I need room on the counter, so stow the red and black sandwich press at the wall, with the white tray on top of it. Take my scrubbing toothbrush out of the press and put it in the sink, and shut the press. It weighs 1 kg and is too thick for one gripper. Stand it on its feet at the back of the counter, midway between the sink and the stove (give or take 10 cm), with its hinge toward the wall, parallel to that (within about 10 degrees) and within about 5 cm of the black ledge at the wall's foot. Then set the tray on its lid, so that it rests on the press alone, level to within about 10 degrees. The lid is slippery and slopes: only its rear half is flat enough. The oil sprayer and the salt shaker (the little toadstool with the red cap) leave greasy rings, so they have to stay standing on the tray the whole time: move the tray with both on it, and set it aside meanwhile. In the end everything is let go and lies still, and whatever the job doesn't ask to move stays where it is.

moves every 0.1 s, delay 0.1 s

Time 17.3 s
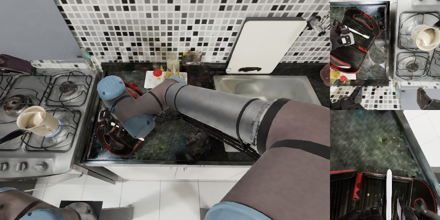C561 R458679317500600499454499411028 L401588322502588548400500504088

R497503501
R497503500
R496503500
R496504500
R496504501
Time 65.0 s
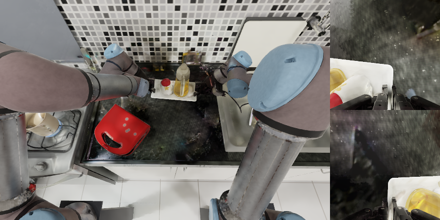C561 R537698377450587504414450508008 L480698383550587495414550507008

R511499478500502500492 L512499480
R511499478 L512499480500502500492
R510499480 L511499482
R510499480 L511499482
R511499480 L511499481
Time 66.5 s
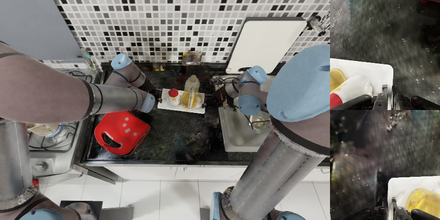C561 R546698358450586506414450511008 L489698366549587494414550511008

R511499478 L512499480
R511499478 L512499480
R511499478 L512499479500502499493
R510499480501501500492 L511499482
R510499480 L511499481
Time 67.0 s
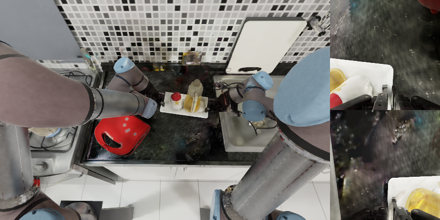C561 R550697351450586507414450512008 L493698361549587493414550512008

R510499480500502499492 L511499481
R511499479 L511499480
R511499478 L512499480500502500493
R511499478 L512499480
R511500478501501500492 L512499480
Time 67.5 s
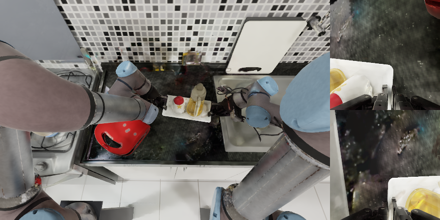C561 R553697345451587507414450514008 L496698355549587492414550513008

R511500478 L512499480
R509500481501501500492 L510499483
R509500482 L509499484
R508500484 L509499485500501500493
R508500484500501500492 L508499485
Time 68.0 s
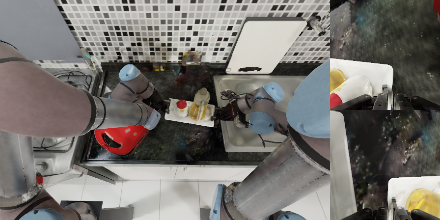C561 R556697339451587508415450514008 L499698350549587492414550514008

R508500485 L508499486
R507500486 L508499487
R506500487 L507499488500501500493
R506500488500501500492 L506500489
R505500489 L506500490
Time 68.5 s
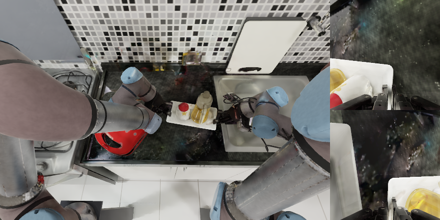C561 R558697335451587509415450515008 L501698346549587491414550515008

R504500491 L505500492
R504501493 L504501493
R503502494 L503502494
R503503495 L503502494
R503504495 L503503495
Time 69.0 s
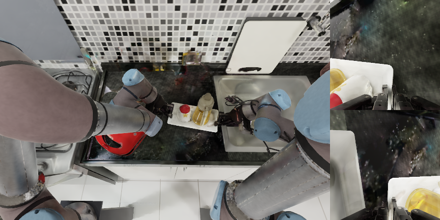C561 R559698332451586509415450516008 L503698344549587491414550515008

R502504495 L503503495
R502504495 L503504495
R502504495 L502504495
R502504496 L502504495
R502504496 L502503496
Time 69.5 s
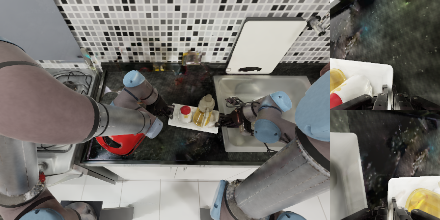C561 R560699331451587509415450516008 L503699343549587491415550515008

R501504496 L502503496
R501503497 L501503497
R501503497 L501503497
R501504498 L501503497
R501504498 L501504498
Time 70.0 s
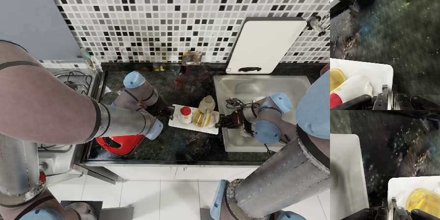C561 R560699331451586509415450516008 L504700342549587491415550515008

R500504498 L501504498
R500505498 L501504498
R500505498 L501505498
R500504498 L500504498
R500503499 L500503498
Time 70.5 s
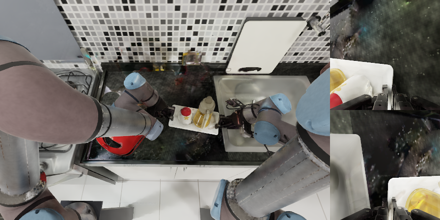C561 R560701330451587509415450516008 L504701342549587491415550515008

R500502499 L500502498
hold
hold
hold
L500500499500501500514
L500500499500501500511
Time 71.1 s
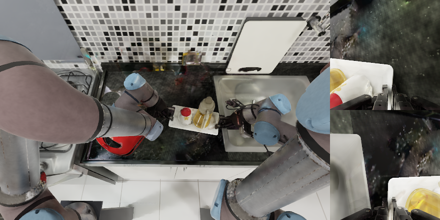C561 R560701330451587509415450516008 L504701342549587491415550515008

L496492500500501500511
L492485501500501500511
L487474502500500499506
L483466503
L480456502
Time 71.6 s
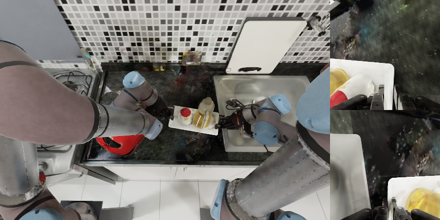C561 R560701330451586509415450515008 L503698342549587490415550516019

L479448502
L479439501
L479433501
L484447500
L489462501
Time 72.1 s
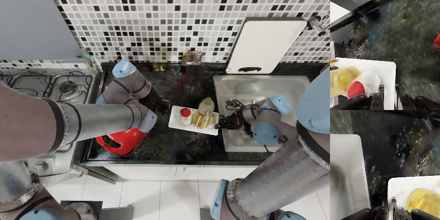C561 R560701330451586509415450515008 L497683342549586490415550516019

L493478500
L496489500
L498494500
L499497501
L499498501
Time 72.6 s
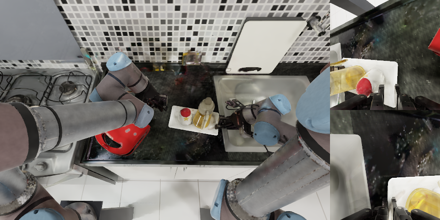C561 R560701330451587509415450515008 L495676342549586490415550516019

hold
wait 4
L498501498500499501500
L492501495498496503500
L483501489496491506500
L471500480494485509500
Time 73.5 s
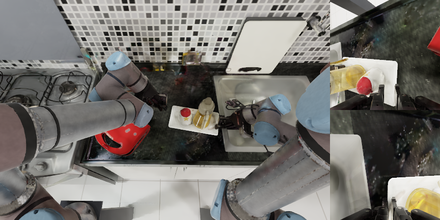C561 R560701330451587509415450515008 L494675343549587491415550514019

L458501472492479512500
L447501464490473515500
L436502458489468518500
L426504452488463520500
L419506448489460521500
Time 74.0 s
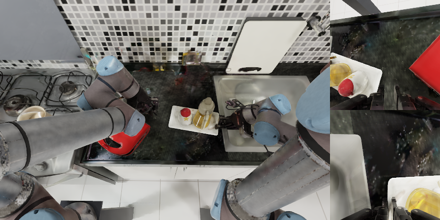C561 R560701330451587509415450516008 L481675334539592493408539490019

L413509445490458522500
L410511444492456522500
L409513444494457522500
L411514445495458521500
L416515449497460519500
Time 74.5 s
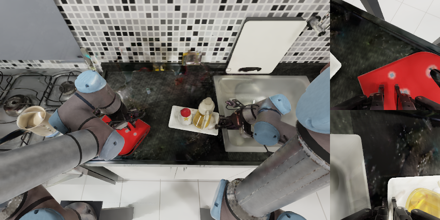C561 R560701330451587509415450516008 L456677319520598497416516448019

L423516453498464517500
L433515459500468515500
L445513467500474512500
L459510475501481509500
L473507484501488506500
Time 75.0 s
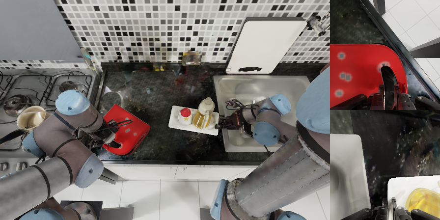C561 R560701330451587509415450516008 L435681306504600500439502421019

L484505490500493504500
L492503494500497502500
L496502497
L498502498
L499501498
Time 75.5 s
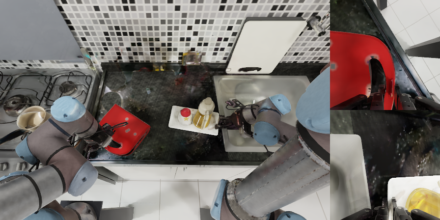C561 R560701330451587509415450516008 L430682303500600500445500416019

L499501499
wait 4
L501506501500500500517
L501511501500500500517
L501513502500500500517
L501515502500500500517
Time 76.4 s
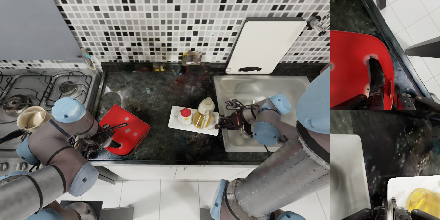C561 R560701330451587509415450516008 L429683302500600500445500417024

L501515501500500500507
L501515501
L500515501
L500514501
L500513500
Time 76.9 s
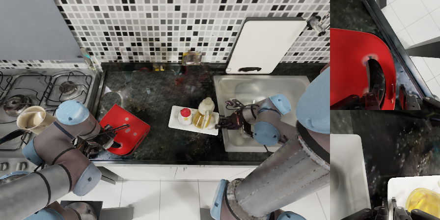C561 R560701330451587509415450516008 L430688303500600500445500417036

L500511500
L500510500
L500509500
L500508500
L500508501
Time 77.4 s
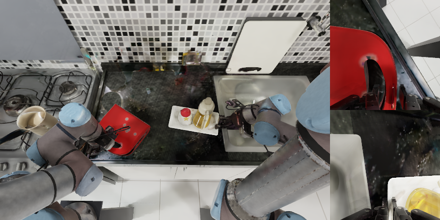C561 R560701330451587509415450516008 L430691303500600500445500417036

L500507501
L500507501
L500506500
L500505500
L500505500
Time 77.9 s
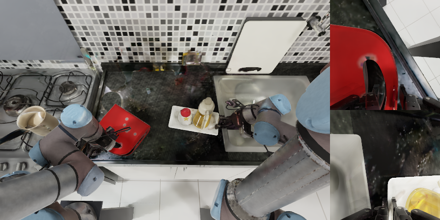C561 R560701330451587509415450516008 L430693303500600500445500417036

L500505500
L500504501
L500504501
L500504501
L500504500
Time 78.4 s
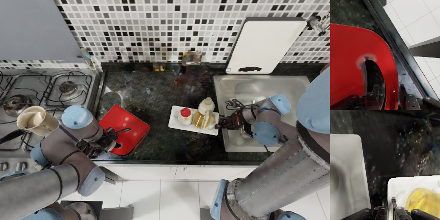C561 R560701330451587509415450516008 L430695303500600500445500417036

L500504500
L500504500
L500504500
L500504500
L500503501
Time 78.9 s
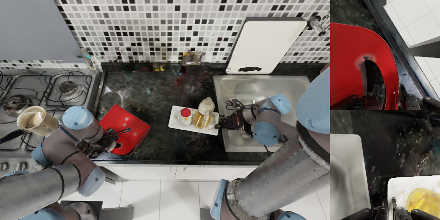C561 R560701330451587509415450516008 L430696303500600500445500417036

L500502501
hold
hold
hold
hold
L500499500500500500464
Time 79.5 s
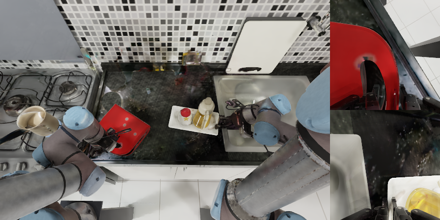C561 R560701330451587509415450516008 L430697303500600500445500417036

L500498500500500500464
L500495500500500500464
L500492500
L505492505500499500474
L509494510500498500474
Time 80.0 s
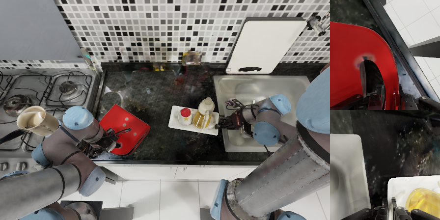C561 R560701330451587509415450516008 L429696302500600500445500417027

L513496515500497500474
L516497518501497500490
L513498515
L514498516501498500490
L514499516501498499490
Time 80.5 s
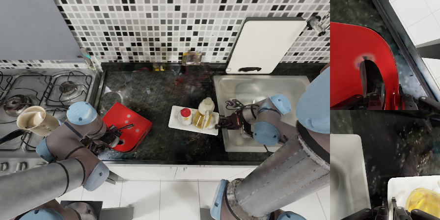C561 R560701330451587509415450516008 L432695306499600500447499415027

L515499518500497499490
L517499519500497499490
L517499520500496500490
L517499520500496500490
L517499521500496500490
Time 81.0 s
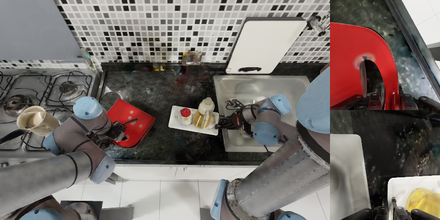C561 R560701330451587509415450516008 L436695311500600500449500414027

L516499519500497500490
L516498519501497500490
L516498519501497500490
L517498519501497500490
L517499520500496500490
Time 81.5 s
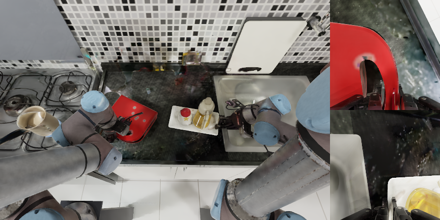C561 R560701330451587509415450516008 L440695316499600500453500412027

L518499520500496500490
L518499521500496499490
L518499521500496499490
L516499519500497499490
L516499519500497500490
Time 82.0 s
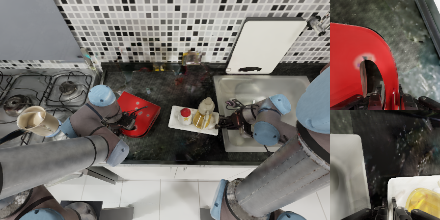C561 R560701330451587509415450516008 L445695322500600500456500410027

L516499519500496500490
L516499520500496500490
L516499520501496500490
L517498521501496500490
L517498521501496500490
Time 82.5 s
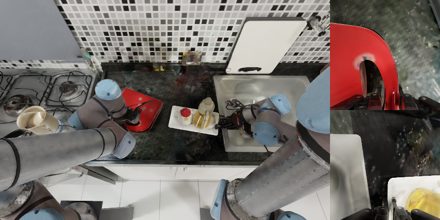C561 R560701330451587509415450516008 L449695328500600499460499408027

L517498521500496500490
L516499519500496500490
L516499519500496500490
L516499519500496500490
L516499520500496500490
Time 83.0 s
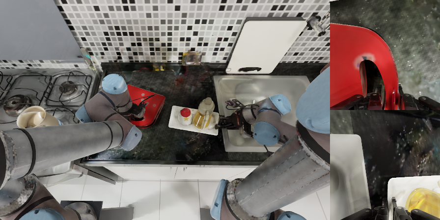C561 R560701330451587509415450516008 L454695333499600500464499407027

L516499521500496500490
L517499521501496499490
L517499521501496499490
L516499521501496499490
L515498520500496500490
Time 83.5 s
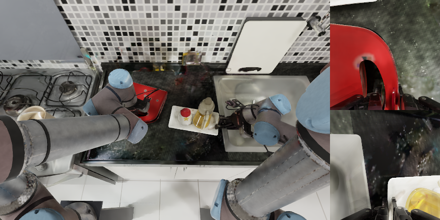C561 R560701330451587509415450516008 L458695339500600500468500405027

L515498520500496500490
L515498520500495500490
L515499521500495500490
L515499521500495500490
L516499521500495500490
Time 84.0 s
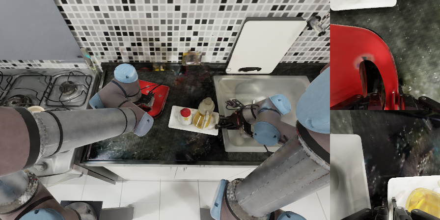C561 R560701330451587509415450516008 L463694345500600500472500404027

L516499521500495500490
L516499521501495500490
L515499520501495500490
L514499520501495500490
L515499520500495500490
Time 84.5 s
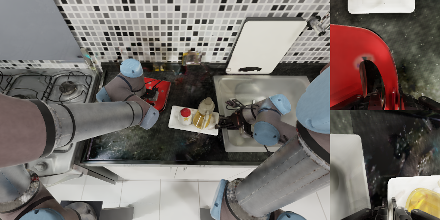C561 R560701330451587509415450516008 L467694351500600500477500403026

L515498521500495500490
L515498521500494500490
L515498522500494500490
L515499522500494500490
L515499521500494500490
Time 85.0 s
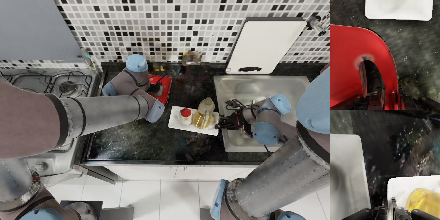C561 R560701330451587509415450516008 L471694357499600500482500402026

L514499520500495500490
L513499519501495500490
L512499518501495500490
L512499516501495500490
L511499515500495500490
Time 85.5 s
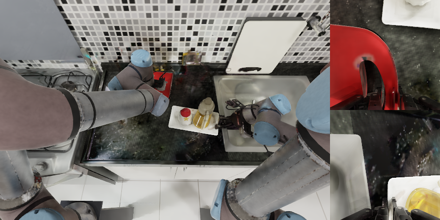C561 R560701330451587509415450516008 L475694362499600500488500401026

L510499514500496499490
L509499513500496499490
L508499512500496499490
L507499510500497500490
L507499509500497500490
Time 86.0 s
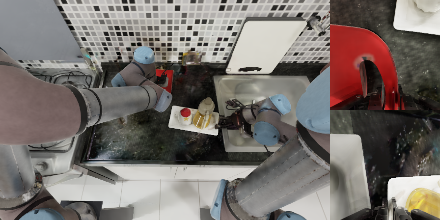C561 R560701330451587509415450516008 L477694366500600500492500400026

L506499508
L506499508500498500490
L505499507
L505499507501498500490
L504499506
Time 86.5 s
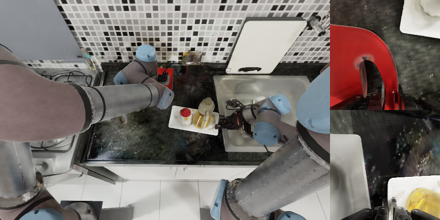C561 R560701330451587509415450516008 L479694368500600499494499400026

L504499506
L504499505500498500490
L504499505
L504499505
L504499504
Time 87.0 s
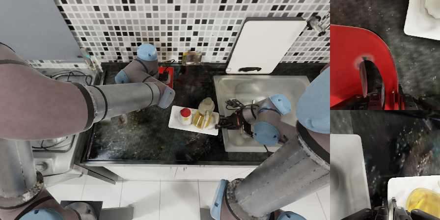C561 R560701330451587509415450516008 L480694370500600500496500400026

L503499504500498500490
L503499504
L503499505
L503499505
L503499505
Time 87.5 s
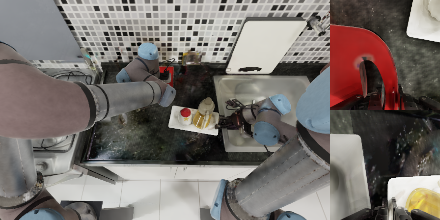C561 R560701330451587509415450516008 L481694371500600499498499400026

L503499504
L502499503
L502499502
L502499502
L501499502
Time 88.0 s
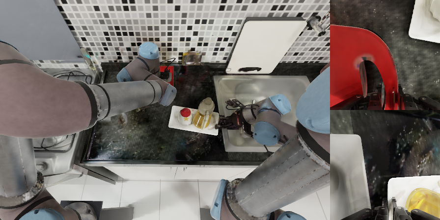C561 R560701330451587509415450516008 L481694372499600499498499400026

L501499501
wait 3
L501499501501499500514
L501499501501499500508
L501487501501499500508
L501476501500500500508
L501462498500500500507
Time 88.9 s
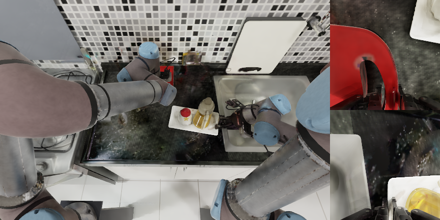C561 R560701330451587509415450516008 L481693372499600500499500400032

L501452496
L501444481
L501439466
L502451468
L501467473
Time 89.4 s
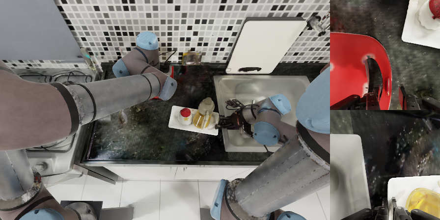C561 R560701330451587509415450516008 L481680369499600500499500400034

L501481483
L501490490
L501495494
L501497496
L501499498
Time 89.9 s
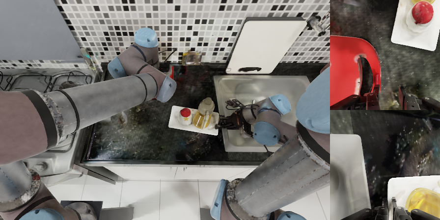C561 R560701330451587509415450516008 L481673364499600500499500400034

hold
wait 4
L501503500500503499500
L503505499500507498500
L505508498500511496500
L506512496499516495500
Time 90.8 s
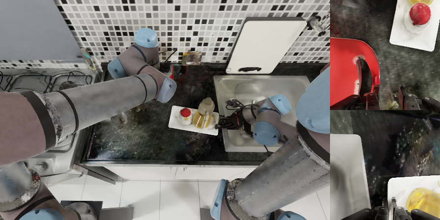C561 R560701330451587509415450516008 L482673363500600500496500400034

L508515495499521493500
L509518494500525492500
L511520492500529491500
L512521491501533490500
L513522489502536489500
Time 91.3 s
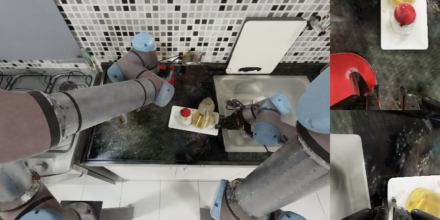C561 R560701330451587509415450516008 L485678362507600499474501403034

L514523488503539488500
L514523487504541486500
L515523486506542486500
L514522485507543485500
L514521484508544485500
